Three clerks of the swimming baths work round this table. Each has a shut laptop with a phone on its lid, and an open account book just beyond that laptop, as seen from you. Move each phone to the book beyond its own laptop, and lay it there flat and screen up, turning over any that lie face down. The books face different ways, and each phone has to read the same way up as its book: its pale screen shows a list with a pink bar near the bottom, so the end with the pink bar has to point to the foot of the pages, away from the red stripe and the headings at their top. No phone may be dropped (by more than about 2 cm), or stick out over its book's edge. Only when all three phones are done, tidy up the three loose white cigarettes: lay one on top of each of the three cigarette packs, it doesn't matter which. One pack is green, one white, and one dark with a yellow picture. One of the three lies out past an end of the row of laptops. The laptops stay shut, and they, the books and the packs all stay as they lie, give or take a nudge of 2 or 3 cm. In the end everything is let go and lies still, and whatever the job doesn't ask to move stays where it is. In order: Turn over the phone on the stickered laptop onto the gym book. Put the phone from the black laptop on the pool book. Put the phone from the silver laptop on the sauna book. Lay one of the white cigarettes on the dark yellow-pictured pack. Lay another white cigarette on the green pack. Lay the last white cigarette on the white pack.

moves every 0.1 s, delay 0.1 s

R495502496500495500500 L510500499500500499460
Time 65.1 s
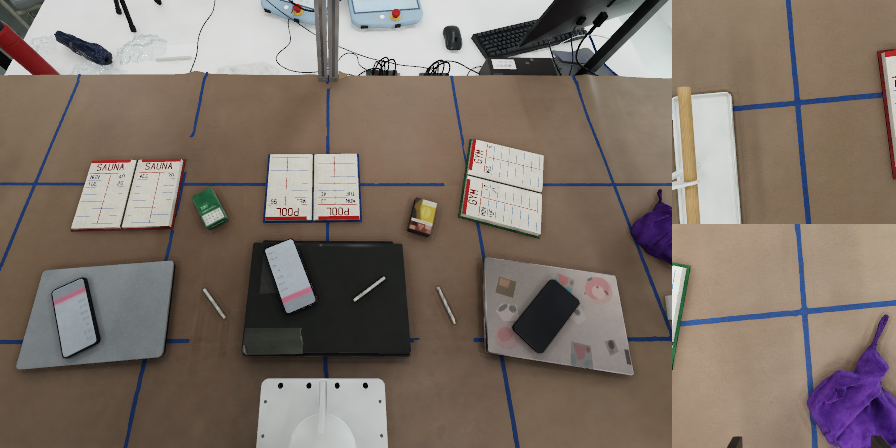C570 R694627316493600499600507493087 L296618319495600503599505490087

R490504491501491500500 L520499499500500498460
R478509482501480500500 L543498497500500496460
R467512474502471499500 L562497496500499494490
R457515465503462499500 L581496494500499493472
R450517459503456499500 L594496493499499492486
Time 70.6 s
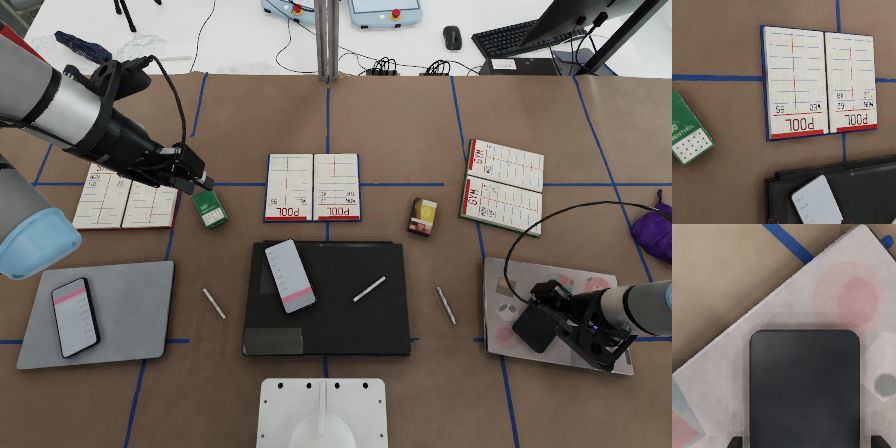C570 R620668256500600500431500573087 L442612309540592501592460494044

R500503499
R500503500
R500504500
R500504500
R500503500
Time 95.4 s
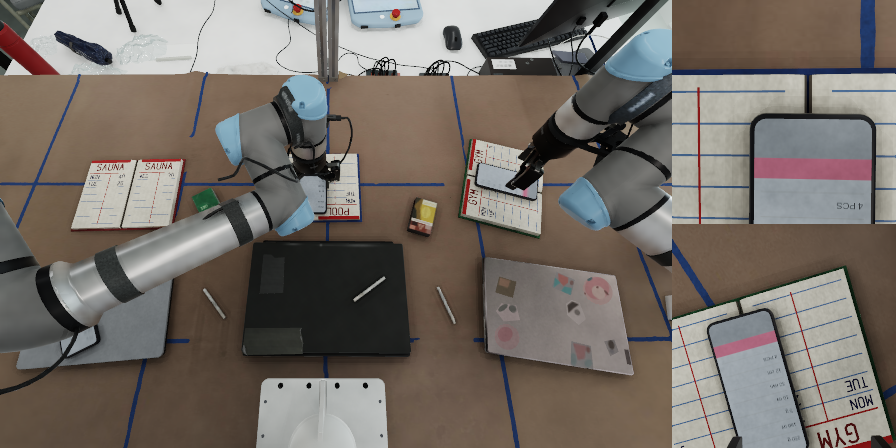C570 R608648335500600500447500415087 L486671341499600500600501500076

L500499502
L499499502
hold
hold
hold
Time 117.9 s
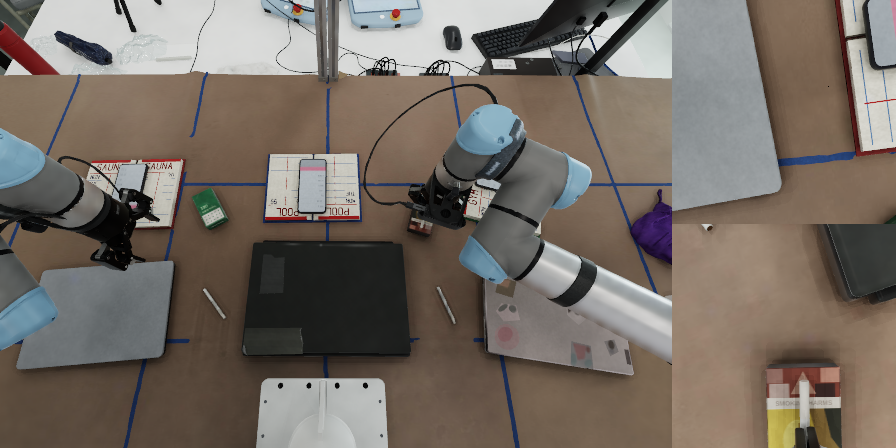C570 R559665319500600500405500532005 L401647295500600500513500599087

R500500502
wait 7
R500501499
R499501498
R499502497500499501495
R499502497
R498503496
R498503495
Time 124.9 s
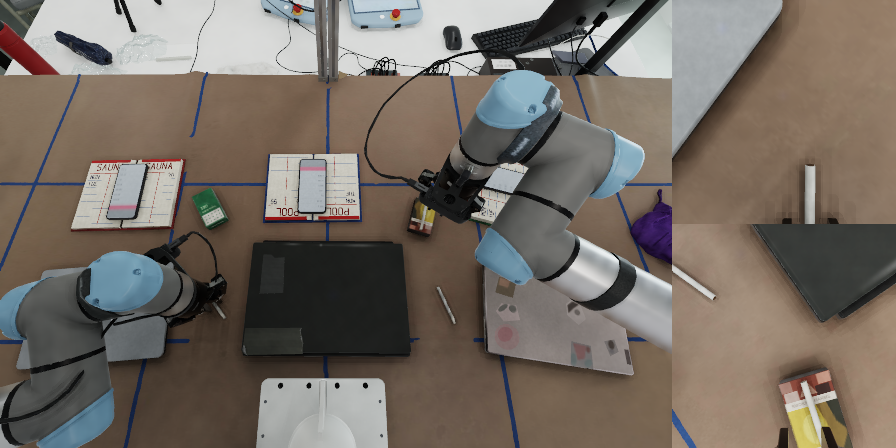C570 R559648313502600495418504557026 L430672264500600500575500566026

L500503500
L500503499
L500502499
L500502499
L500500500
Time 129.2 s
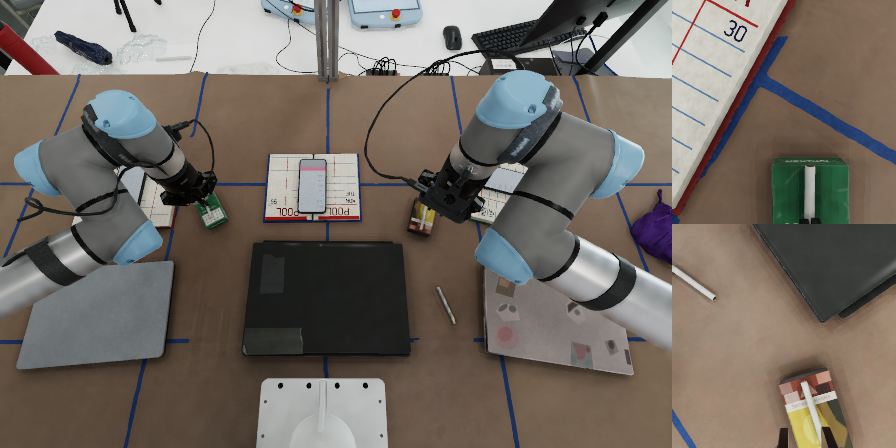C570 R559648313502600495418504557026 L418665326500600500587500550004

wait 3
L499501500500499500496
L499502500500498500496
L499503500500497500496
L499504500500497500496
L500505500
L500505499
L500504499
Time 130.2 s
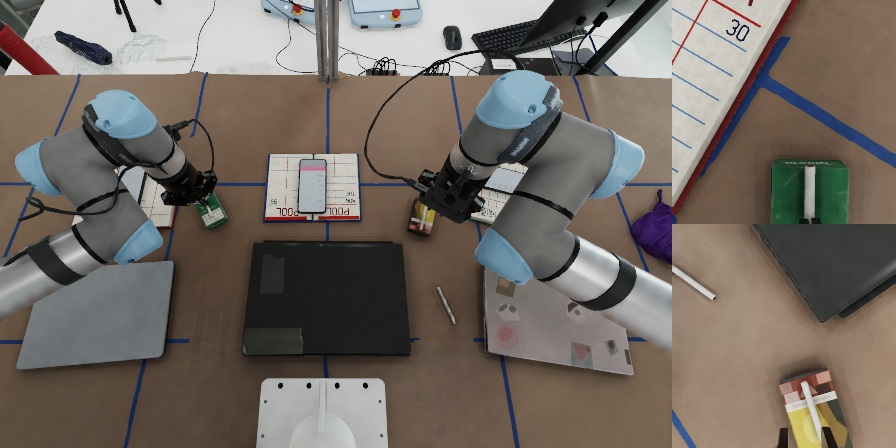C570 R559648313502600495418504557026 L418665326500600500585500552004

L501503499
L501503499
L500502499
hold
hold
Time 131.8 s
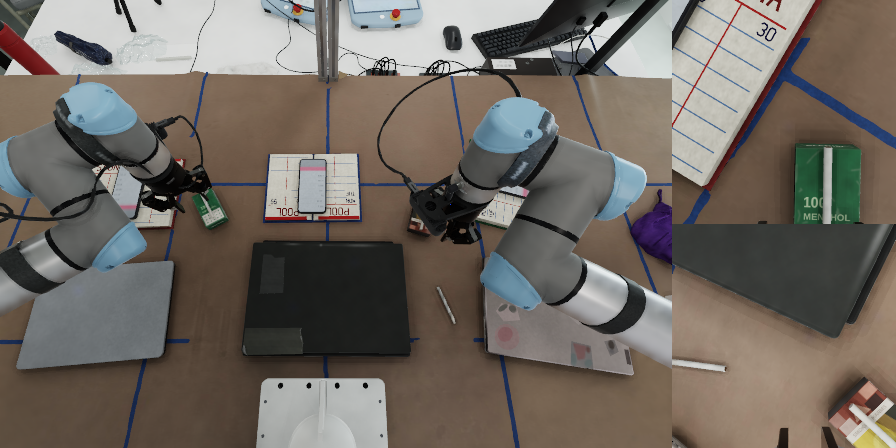C570 R562652295505599484472517594026 L413655319500600500585500553072

R513515431493573479500 L448458429500500500515
R513517431494572477500 L445464424
R513519431494572476500 L444468421
R512524434495571474500 L449472427
R512529436495571472500 L454474434
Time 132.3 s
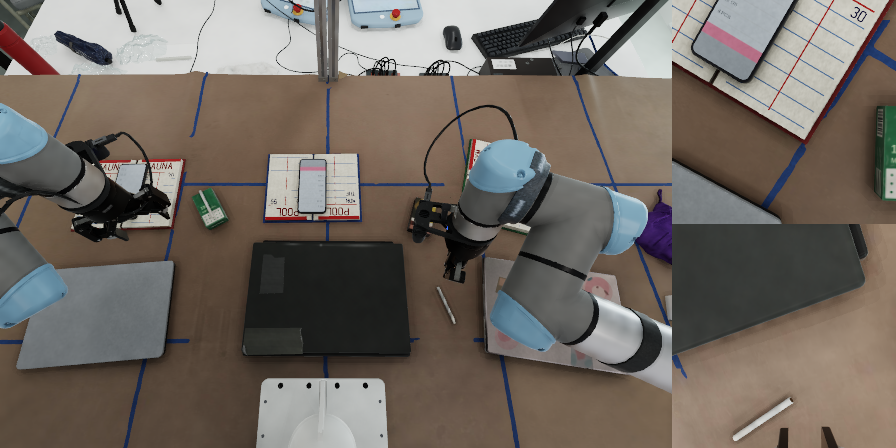C570 R565657275510595471548521585026 L397644297500600500585500553087

R510533447496564473500 L465478450
R509536457497557474500 L475482463
R507532470498544479500 L485488477
R505527481498532484500 L492492487
R504518489499520489500 L496495493
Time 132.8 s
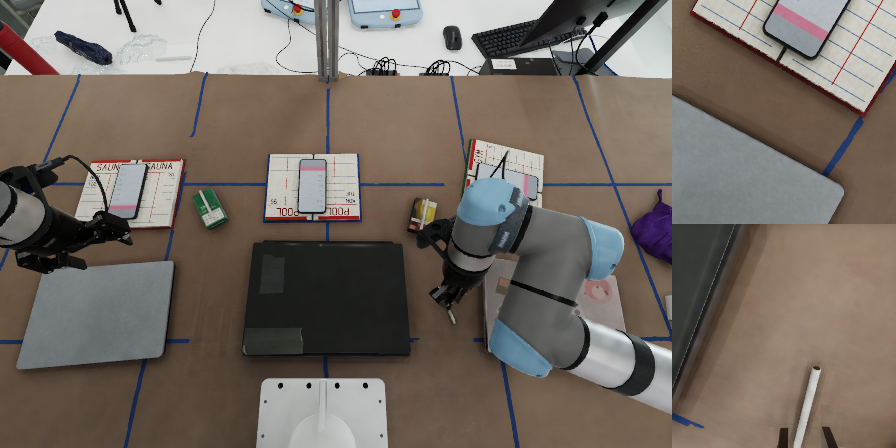C570 R567666261513591461591505542026 L388639285500600500585500553087

R503511494499512494500 L498497497
R501506497499506497500 L500498499
R501503499500503498500
R501502499
hold
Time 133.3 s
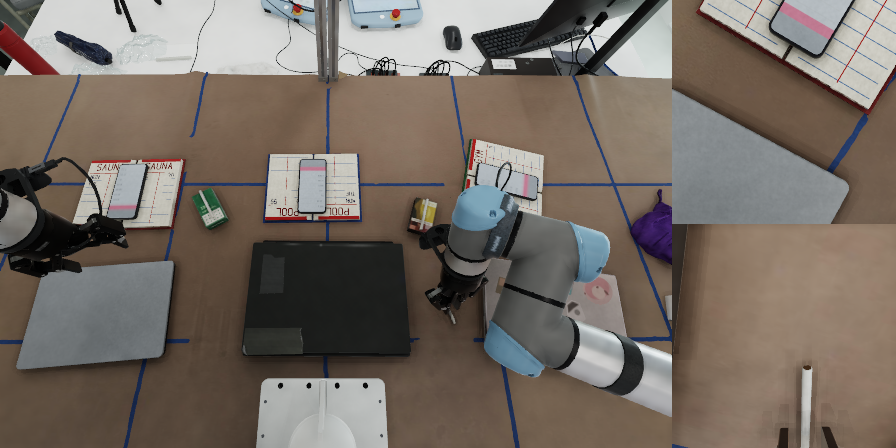C570 R568669260514590459594501533026 L387638284500600500585500553087

hold
hold
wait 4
R500501501499499500500
R500502501498499500500
R500502501
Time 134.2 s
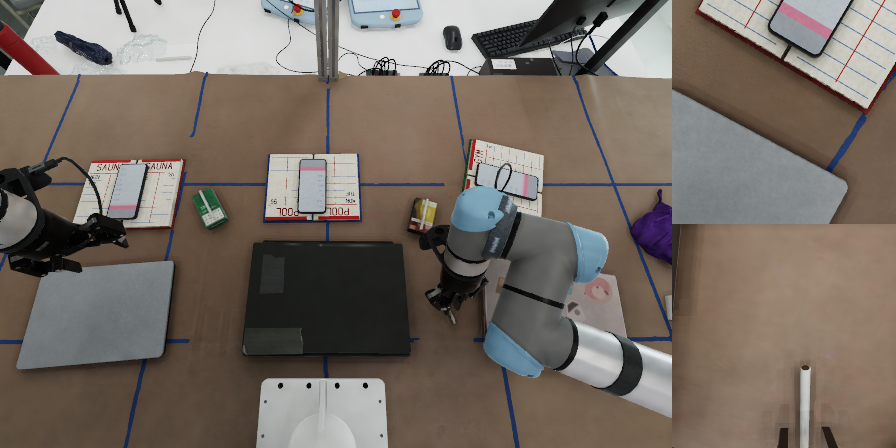C570 R568669260514590459595500533026 L388638284500600500585500553087

R499502501497498499500
R500502502497498499500
R500501502497498499500
R500502502
R500502502
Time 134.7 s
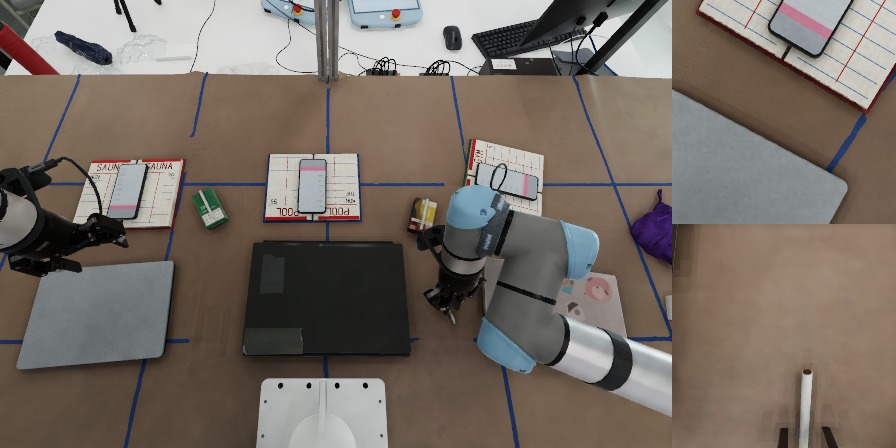C570 R568670260516588456594500535026 L388638284500600500585500553087

R499502502
R499502502
R499502501
hold
R499501501
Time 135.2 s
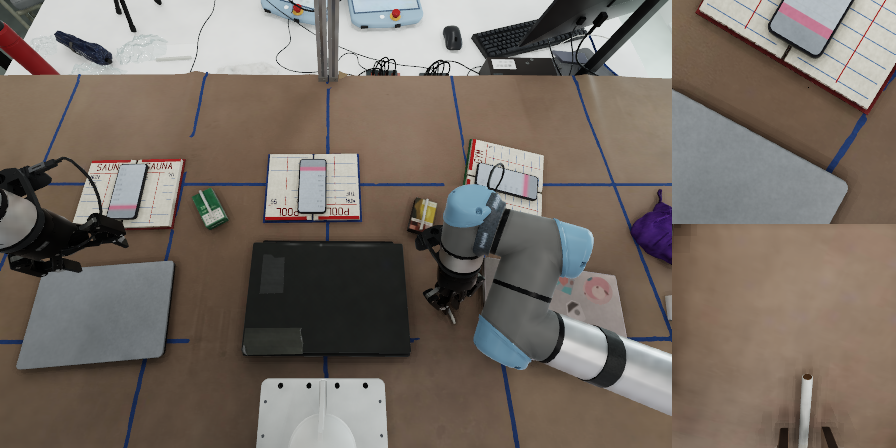C570 R568671260517588456594500535026 L388638284500600500585500553087

R499501501
R499502501
R499502501
R499502500
R500502500
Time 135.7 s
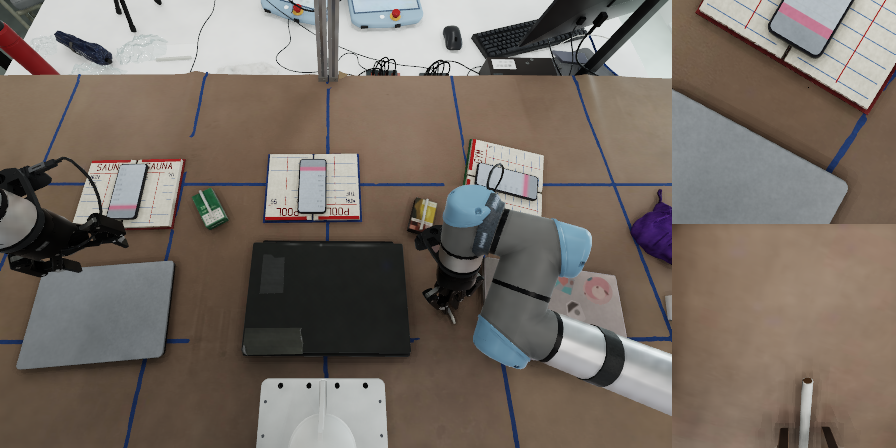C570 R568672260517588456594500535026 L388638284500600500585500553087

R500502500
R500502500
R500503500
R500503499
R500500500
hold
R500499500
R500498500
hold
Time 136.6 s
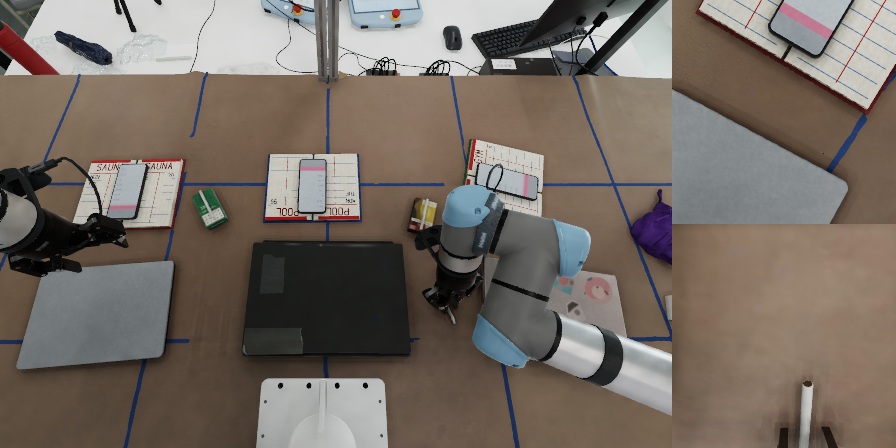C570 R568672260517588456594500535026 L388638284500600500585500553087

hold
R500499501
hold
hold
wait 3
R500501500500500500474
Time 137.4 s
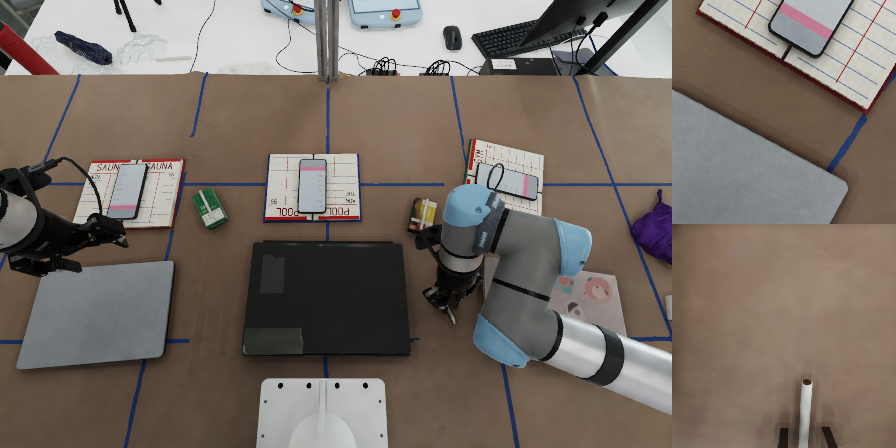C570 R568672260516588456594500535026 L388638284500600500585500553087

R500501500500500500474
R500501500500500500474
hold
R504491500500500500488
R507482500500500500495
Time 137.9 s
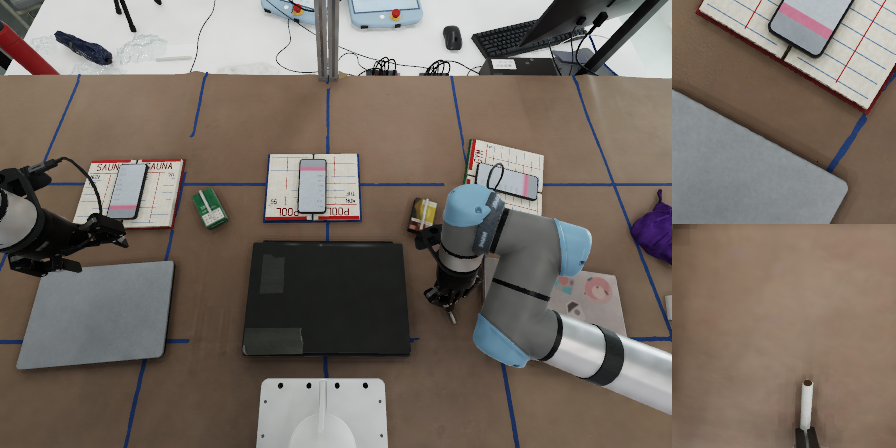C570 R568672261516588456594500535005 L388638284500600500585500553087

R527470500500500500495
R545461499500499500495
R567460499500498500495
R584462498500497500495
R596468498500496500495
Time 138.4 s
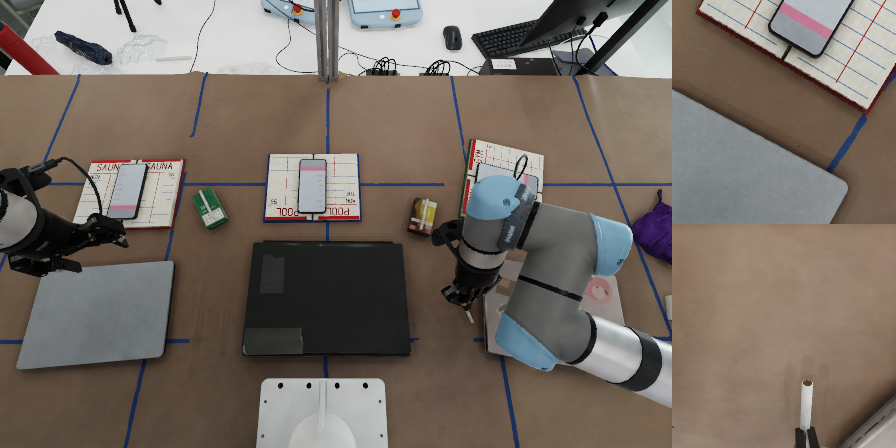C570 R577664261517588456593500536005 L388638284500600500585500553087

R604473498500495500495
R608479497500495500495
R610483497500494500495
R610487497500494500495
R611490497500494500495
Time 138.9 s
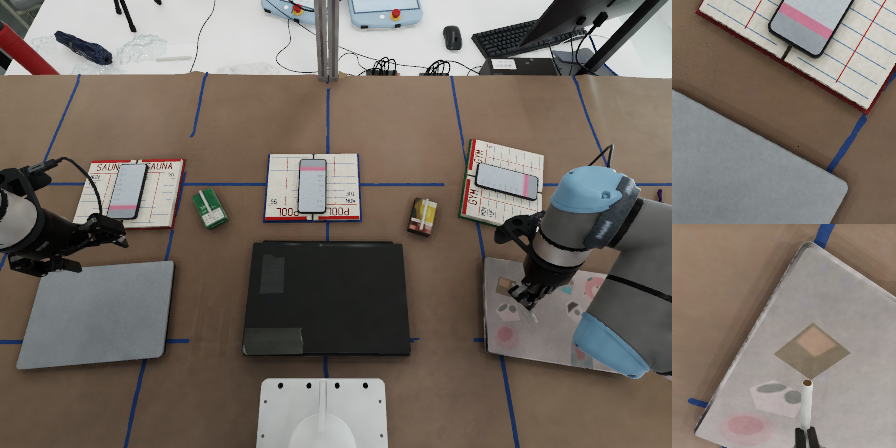C570 R612656260519588457591500541005 L388638284500600500585500553087

R611493496500494500495
R612495496500494501495
R612497495500495501495
R613499495500495500495
R613502495500495500495
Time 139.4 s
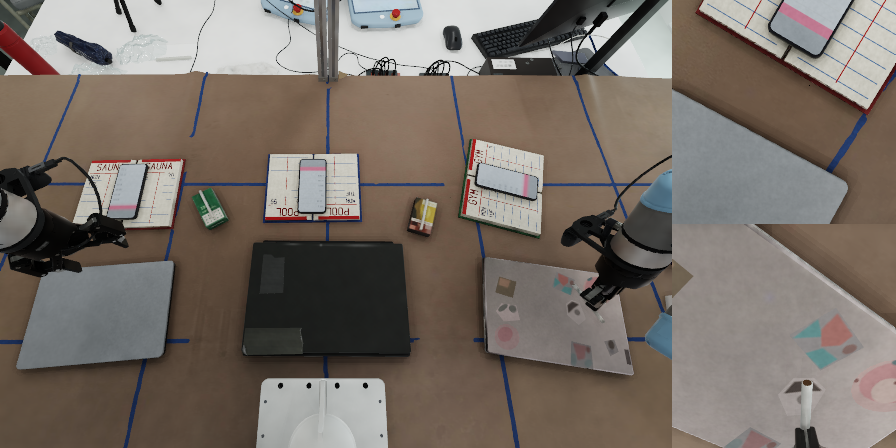C570 R645655260521589459589500546005 L388638284500600500585500553087

R613503494500494500495
R613506494500494500495
R613508493500494500495
R612511492499494500495
R612514491499495500495
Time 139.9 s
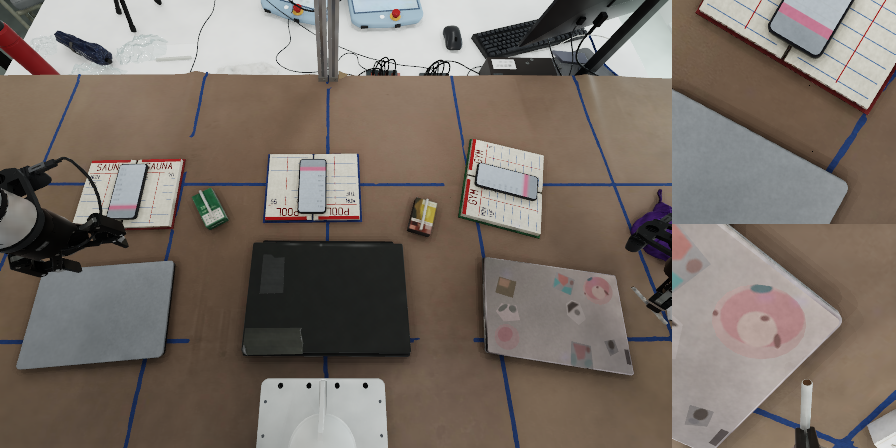C570 R678656259524589460586500552005 L388638284500600500585500553087

R601517490499495500495
R590519489500496500495
R567519489500497500495
R548517490
R530512492
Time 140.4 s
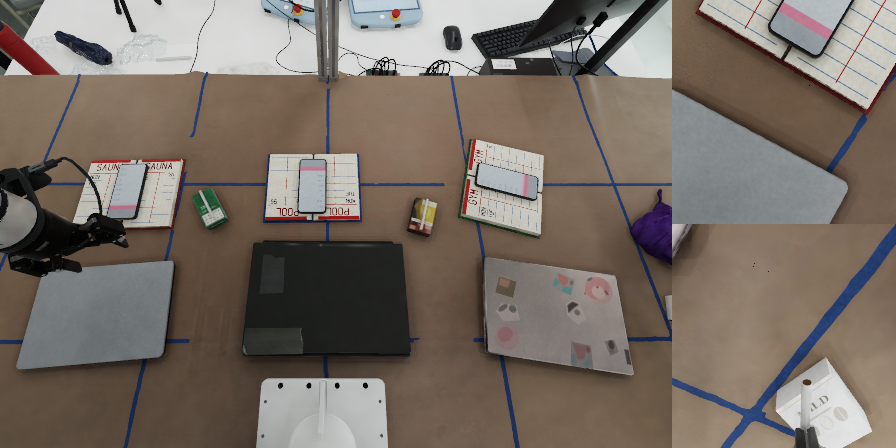C570 R705662256526589461583500555005 L388638284500600500585500553087

R517508494
R509504496
R504502498
R502501498
hold
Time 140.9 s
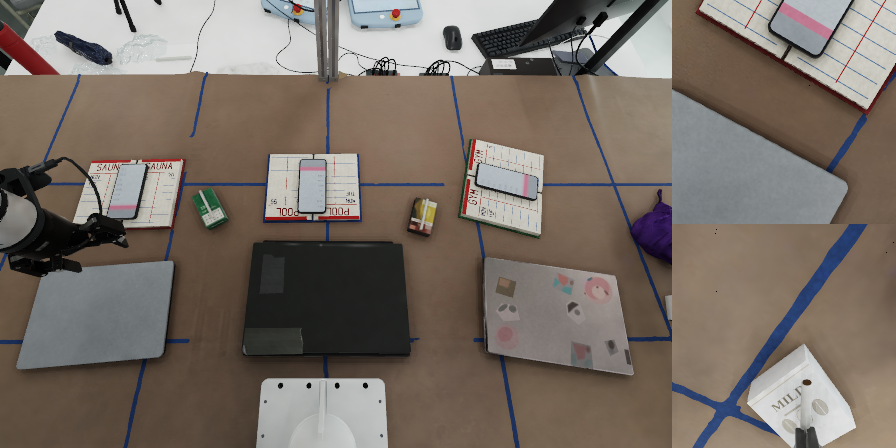C570 R709664255526589461583500556005 L388638284500600500585500553087

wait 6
R500501501
R500502501
hold
R500503501
R499503501
R499503501
R499503501
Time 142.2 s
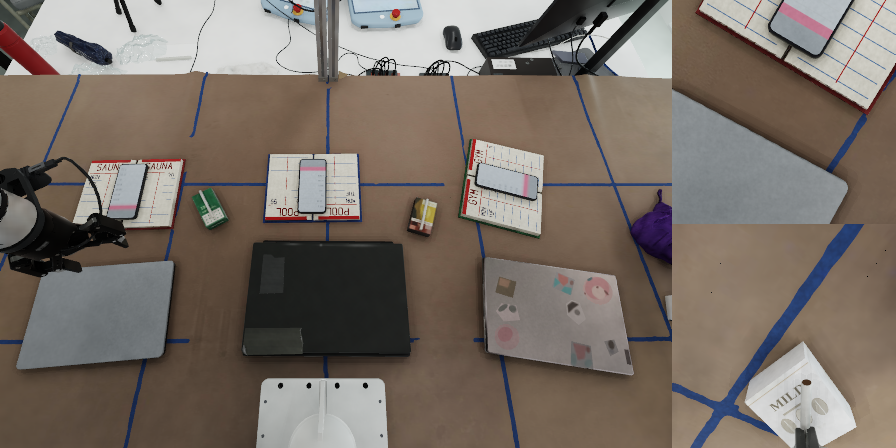C570 R709664254526588461583500556005 L388638284500600500585500553087

R499503501
R499503501
R499503501
R499503501
R499503501
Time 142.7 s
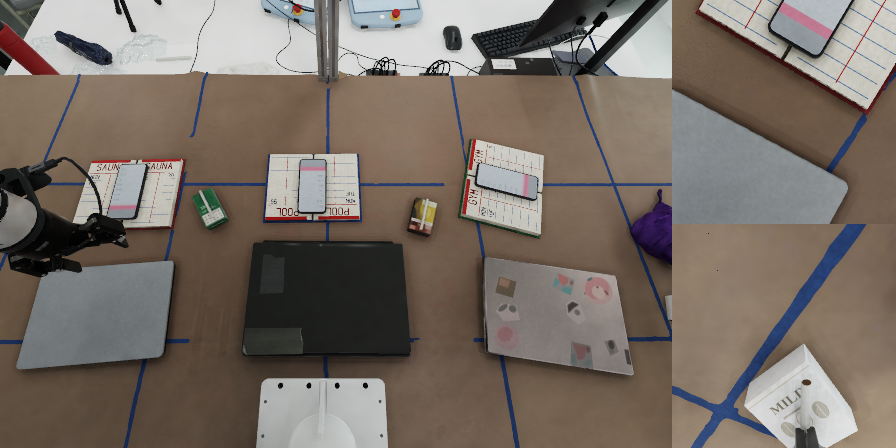C570 R709665254526588461583500556005 L388638284500600500585500553087

R499503501
R499503501
R499503501
R499503501
R499503501
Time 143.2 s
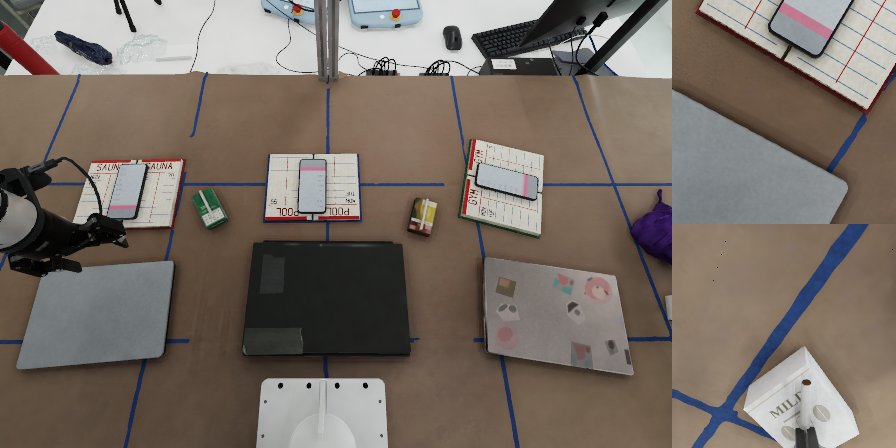C570 R709666254526588461583500556005 L388638284500600500585500553087

R499502501
R499502501
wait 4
R500500500
hold
R500499500
R500498499
R501497499
R501496499
R501495498
R502496498
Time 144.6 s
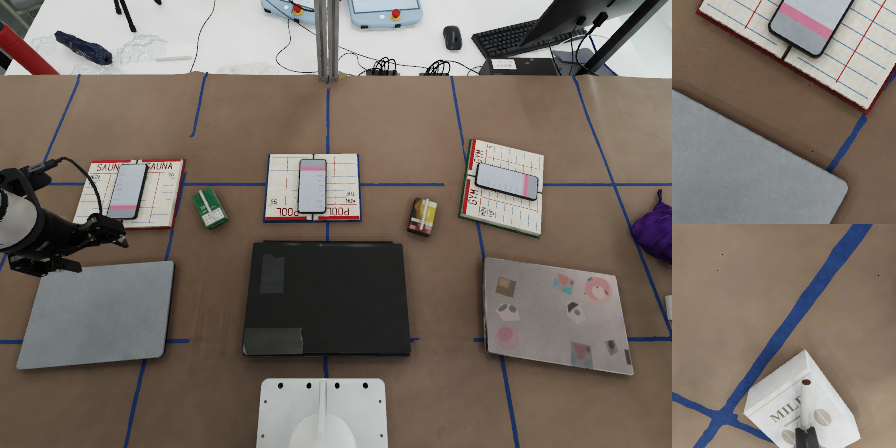C570 R709666254526588461583500556005 L388638284500600500585500553087

R501497498
R501498499
R501498499
R501498499
R501498499500500500540
R501499499500500500540
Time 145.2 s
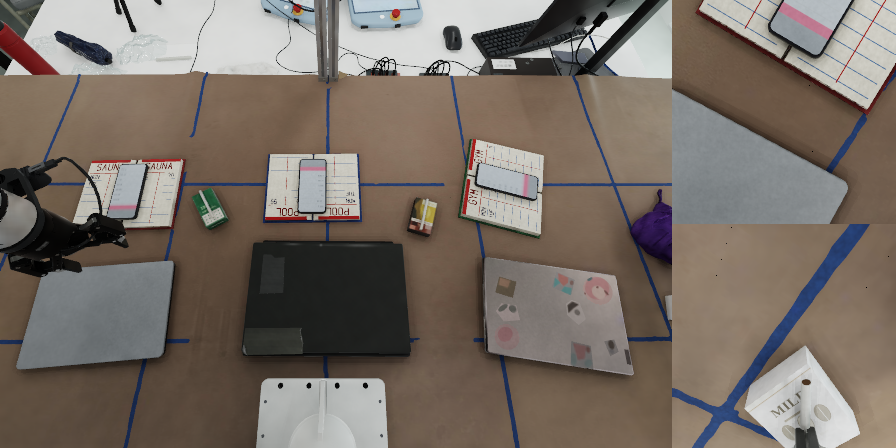C570 R709665254526588461583500556005 L388638284500600500585500553087

R498490504500500500540
R494481509500500500540
R484465522500500500540
R474451534500500500540
R460444550500500500540
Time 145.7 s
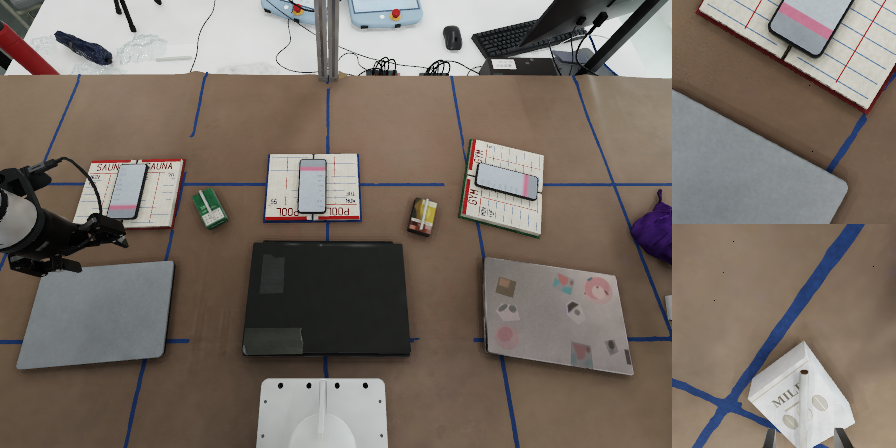C570 R708660257526588461583500556044 L388638284500600500585500553087

R449440560500500500540
R447445562500500500532
R447451560500500500519
R458462547500500500505
R468472536
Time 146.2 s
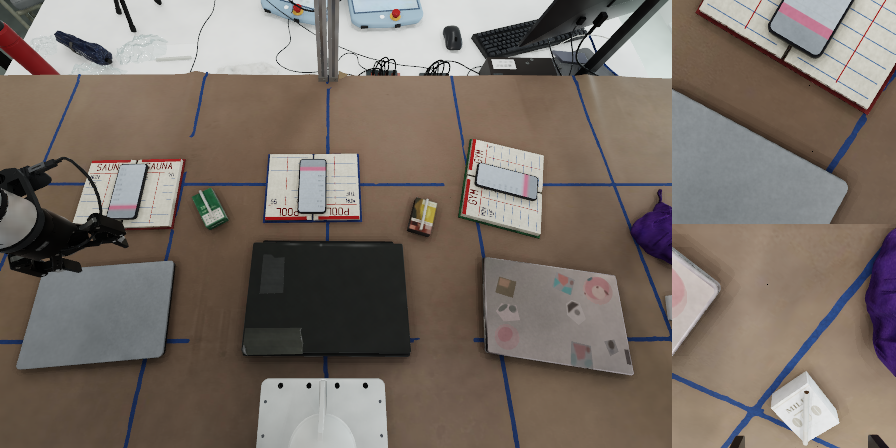C570 R693644274526588461583501555087 L388638284500600500585500553087

R480482523
R488489514
R493494508
R496497505
R498499503
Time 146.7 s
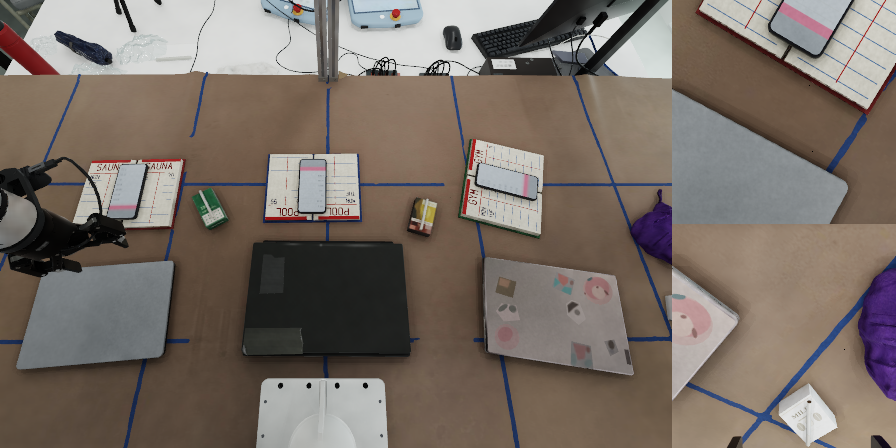C570 R689639279526588461583501555087 L388638284500600500585500553087

R498500502
R499500502
hold
hold
hold
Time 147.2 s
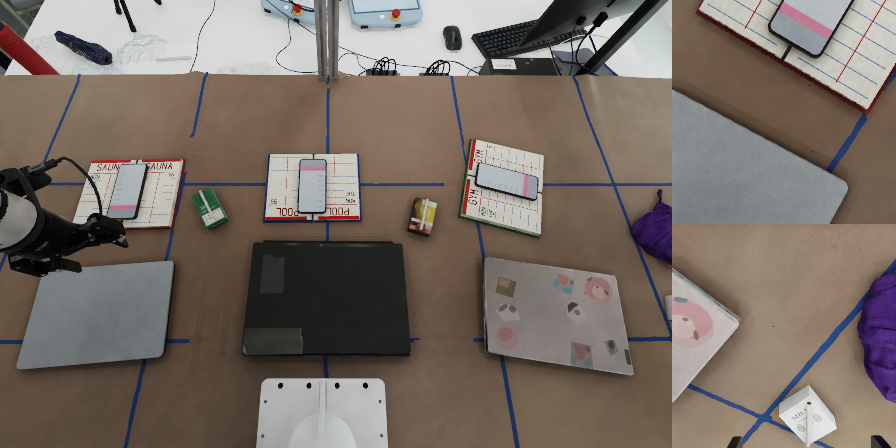C570 R688639280526588461583501556087 L388638284500600500585500553087

hold
hold
hold
hold
hold
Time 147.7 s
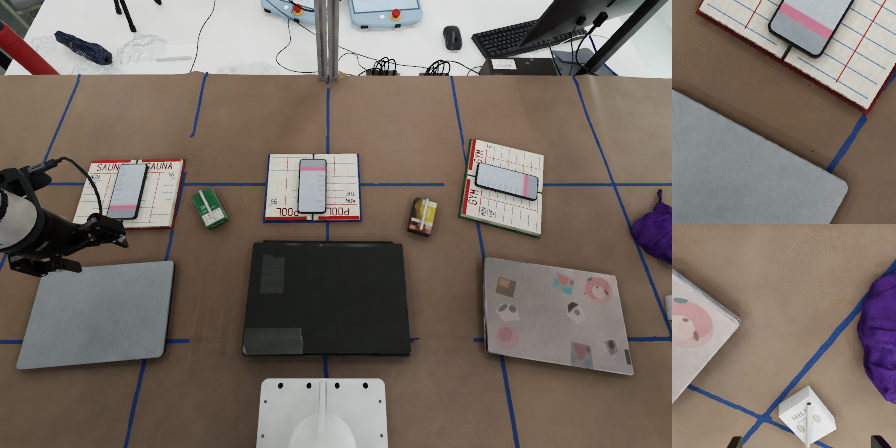C570 R688639280526588461583501556087 L388638284500600500585500553087

hold
hold
hold
hold
hold
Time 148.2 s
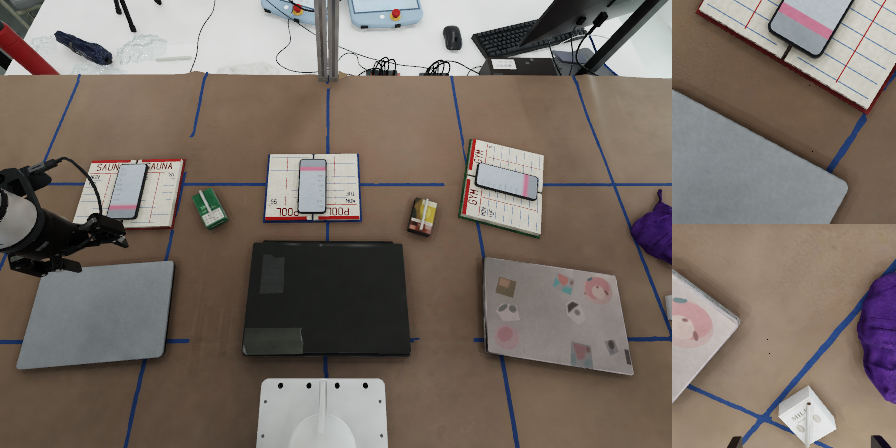C570 R688639280526588461583501556087 L388638284500600500585500553087

hold
hold
hold
hold
hold
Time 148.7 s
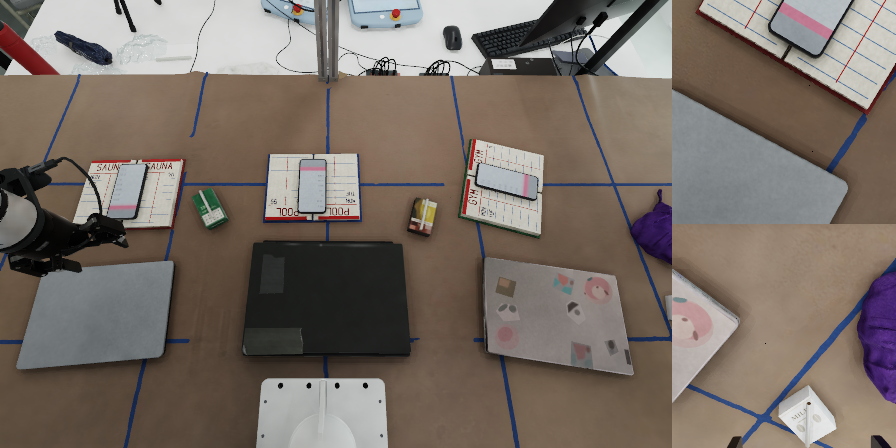C570 R688639279526588461583501556087 L388638284500600500585500553087

done
